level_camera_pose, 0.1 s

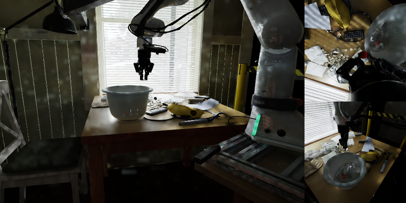R -48 118 1136, -2 100 -2, -74 -3 -67, 32. Camera 322, 0 22 98, 100 -1 0
R488530534498600498426497433032

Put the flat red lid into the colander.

R479526516500600500423500436000
